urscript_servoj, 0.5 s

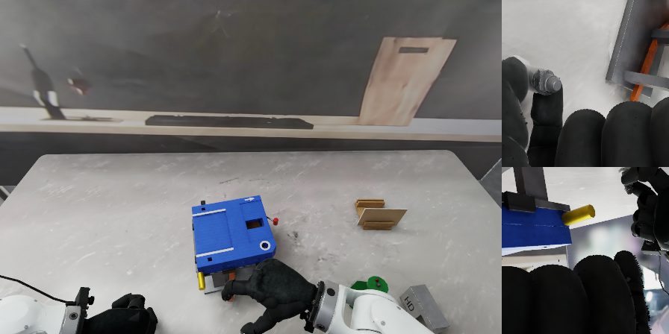R joints -102 -53 61 -111 -58 -32 -4, 268 10 151, -41 74 -53, -78 -58 -22, 50, tips -11 -118 190, 4 -178 198, 2 -129 114, 45 -151 89, 21 -128 75. L joints 83 -12 -32 -106 131 7 34, 293 233 35, 49 4 -87, 6 -100 0, 11, tips -15 151 200, -17 160 188, -16 130 115, -2 131 104, 11 127 98. Camera 86 -10 711, 72 0 -70, 1 -100 1
servoj([-1.7782, -0.9222, 1.0690, -1.9407, -1.0160, -0.5588, -0.0723]) # right
rq_move(126) # right
set_thumb([-0.011, -0.118, 0.190]) # right
set_index([0.004, -0.178, 0.198]) # right
set_middle([0.002, -0.129, 0.114]) # right
set_ring([0.045, -0.151, 0.089]) # right
set_little([0.021, -0.128, 0.075]) # right
servoj([1.4424, -0.2024, -0.5572, -1.8414, 2.2929, 0.1261, 0.5989]) # left
rq_move(226) # left
set_thumb([-0.015, 0.151, 0.200]) # left
set_index([-0.017, 0.160, 0.188]) # left
set_middle([-0.016, 0.130, 0.115]) # left
set_ring([-0.002, 0.131, 0.104]) # left
set_little([0.011, 0.127, 0.098]) # left

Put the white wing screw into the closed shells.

servoj([-1.6293, -0.9926, 1.1388, -1.8146, -0.3743, -0.4874, 0.2126]) # right
rq_move(178) # right
set_thumb([0.000, -0.128, 0.186]) # right
set_index([0.011, -0.162, 0.189]) # right
servoj([1.4236, -0.0745, -0.6358, -1.9151, 1.8137, 0.2829, 0.8059]) # left
rq_move(255) # left
set_little([0.011, 0.127, 0.097]) # left
